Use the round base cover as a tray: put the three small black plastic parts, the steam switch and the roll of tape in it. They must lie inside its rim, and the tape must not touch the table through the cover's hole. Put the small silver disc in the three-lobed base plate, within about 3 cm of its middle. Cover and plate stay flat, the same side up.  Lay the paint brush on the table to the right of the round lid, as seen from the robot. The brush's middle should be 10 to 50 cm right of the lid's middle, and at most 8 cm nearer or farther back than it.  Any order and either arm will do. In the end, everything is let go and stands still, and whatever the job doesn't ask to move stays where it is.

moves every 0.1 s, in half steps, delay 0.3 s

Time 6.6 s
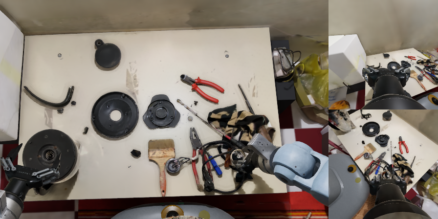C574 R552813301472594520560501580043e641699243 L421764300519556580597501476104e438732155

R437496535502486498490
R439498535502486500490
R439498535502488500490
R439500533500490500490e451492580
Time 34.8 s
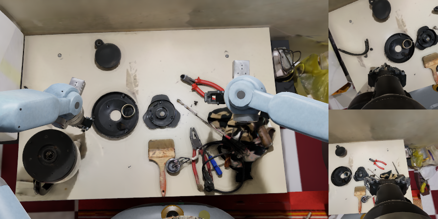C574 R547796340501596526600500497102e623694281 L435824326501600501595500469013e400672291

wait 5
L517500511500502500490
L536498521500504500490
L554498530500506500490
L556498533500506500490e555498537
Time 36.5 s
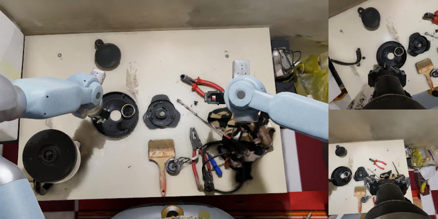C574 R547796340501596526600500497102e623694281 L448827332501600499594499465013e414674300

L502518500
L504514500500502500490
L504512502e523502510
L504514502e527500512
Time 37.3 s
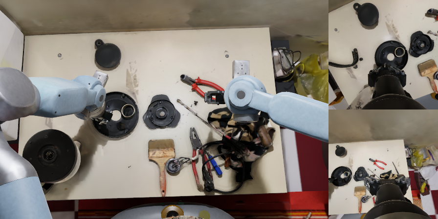C574 R547796340501596526600500497102e623694281 L448833333500600500593500464013e420676303

L504502500500502500507
hold
hold
hold
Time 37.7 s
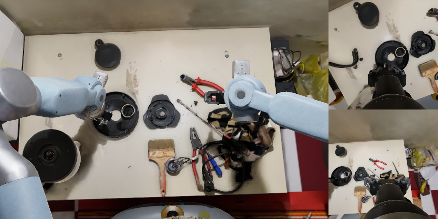C574 R547796340501596526600500497102e623694281 L448833333500600500593500464021e421676303

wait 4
L498462502500502500500
L496422504500506500500
L487426513500520500500
L481454514498534502500
L475480510496536504500
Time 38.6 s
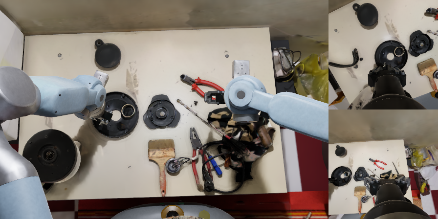C574 R547796340501596526600500497102e623694281 L448827333500600499592500462021e421673302

L477488516496536504500e535480511
L474494518496536504500e541486513
L470496522498536504500
L470498520498536504500
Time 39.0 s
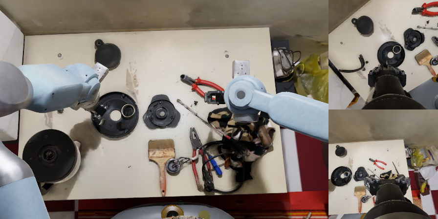C574 R547796340501596526600500497102e623694281 L445821335499600497579499439021e422665302

L474498518498536506500
L476498518500536506505
L476500518500536504505
L475500516498536504505
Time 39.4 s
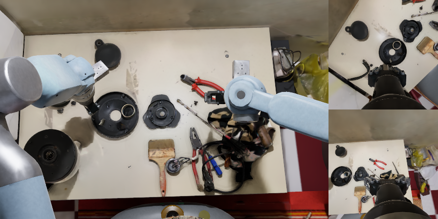C574 R547796340501596526600500497102e623694281 L439820338495600495560499420021e428664304

L474498518498536504500
L476500518500538506500e492508499
L474502518500538506500e484510497
L481504514498534502500
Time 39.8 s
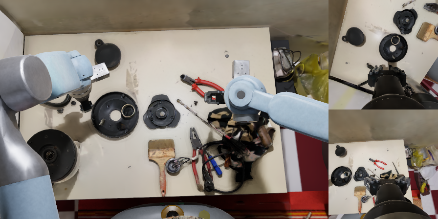C574 R547796340501596526600500497102e623694281 L435820342491600496536499407026e432664305

L479504516500534504500
L475506516500536506500
L479508512500534504500e482512497
L483506509500520504500e468512493
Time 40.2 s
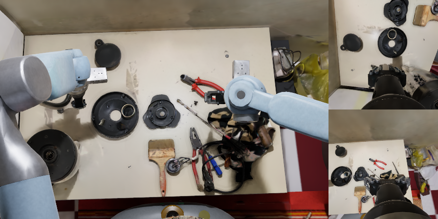C574 R547796340501596526600500497102e623694281 L430821345487599499509500400026e431666305

L492510503500510500505
L498512506500510500505
L492512505502508500500
L492510505502508500500e484512497
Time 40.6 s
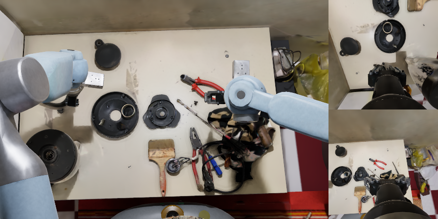C574 R547796340501596526600500497102e623694281 L427822347484599501491499400027e430667305

L494508503500508500500e480512496
L494510503500506500500
L496508506500508500500
L496506504
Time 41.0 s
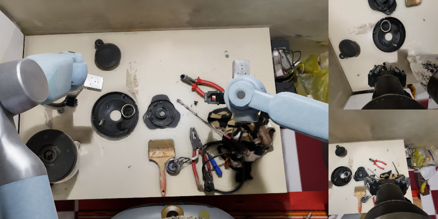C574 R547796340501596526600500497102e623694281 L425824348483599502484499401030e429669305

hold
hold
hold
hold
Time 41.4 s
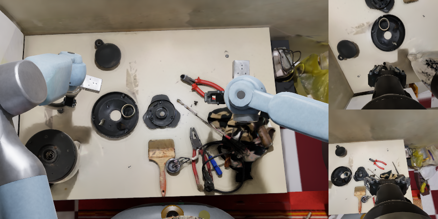C574 R547796340501596526600500497102e623694281 L424826348483599502481499402030e428672305

L498518502
L494538503
L492544501
L494538503e484542495
L498526506e480532494
L498520502
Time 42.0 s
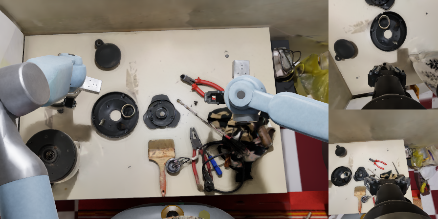C574 R547796340501596526600500497102e623694281 L423831348483599502481499402030e428676305

L498508500502498500470
L498502500500498500470
L500500498500498500480
L500500500500498500489
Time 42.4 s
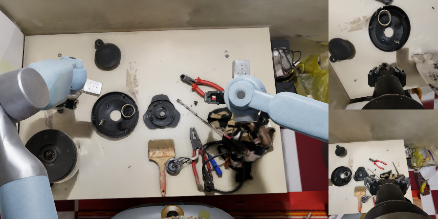C574 R547796340501596526600500497102e623694281 L423835349483598503481500402021e426681305

L500500500500500500489
L502500500500500500489
L504480498
L508458499
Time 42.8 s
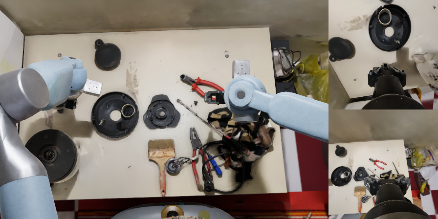C574 R547796340501596526600500497102e623694281 L423835349483598503481500402013e426679305

L510440501
L508434499e471446488
L504460496e473468488
L506486497
L504500494
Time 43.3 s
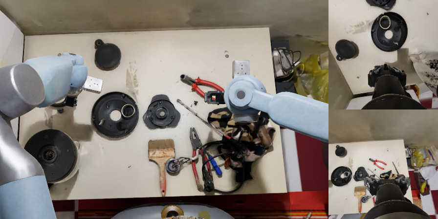C574 R547796340501596526600500497102e623694281 L424825349482598503481499402013e425674304

hold
hold
hold
L519498493500494498490
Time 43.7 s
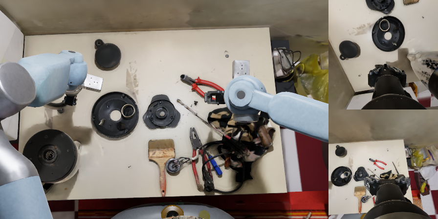C574 R547796340501596526600500497102e623694281 L425824349483598503481500402013e422671303

L541498485500486498490
L562498479500484496490
L570496480500484496490
L568496477498484496490
L568498479500484496490e502508502
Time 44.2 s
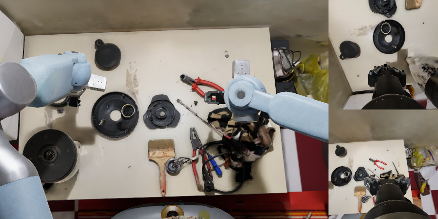C574 R547796340501596526600500497102e623694281 L431823346484599502490500401013e423671303

L543500489500492498490e502506502
L533516487498494498490
L527526490500492498490
L531528490500492498490
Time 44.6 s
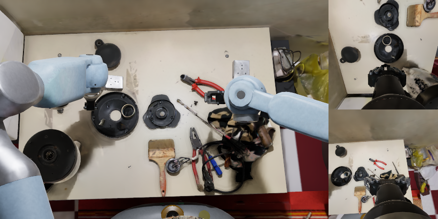C574 R547796340501596526600500497102e623694281 L443822343486599500500500400013e424672304

L516516495
L508516503e519506508
L502520504e521508508
L498522502
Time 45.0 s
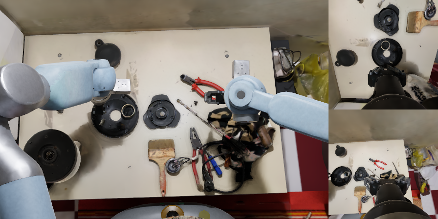C574 R547796340501596526600500497102e623694281 L447827340487599498505499400013e425675304

L496518502
L500514502
L502514502
L502514502
